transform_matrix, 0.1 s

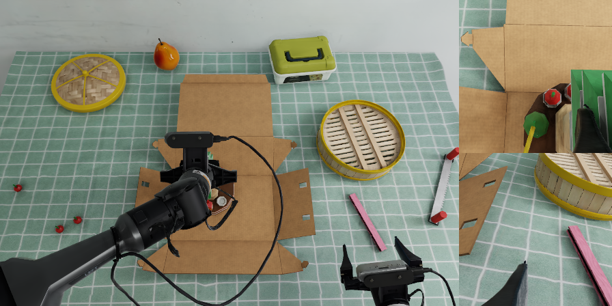R 171 -301 112, 92 -1 -39, 8 -97 21, 100. L 325 49 187, 64 -5 -76, -3 -100 4, 24. Camera 0 -3 851, 47 0 -88, 0 -100 0
right matrix: 0.385 0.077 0.920 0.171 0.223 -0.975 -0.012 -0.301 0.896 0.210 -0.392 0.112; gripper: 0.100
left matrix: 0.765 -0.028 0.643 0.325 0.005 -0.999 -0.050 0.049 0.644 0.042 -0.764 0.187; gripper: 0.024

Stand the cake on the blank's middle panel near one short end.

right matrix: 0.384 0.077 0.920 0.171 0.223 -0.975 -0.012 -0.301 0.896 0.210 -0.392 0.112
left matrix: 0.775 -0.017 0.632 0.322 -0.015 -1.000 -0.008 0.052 0.632 -0.004 -0.775 0.172; gripper: 0.000
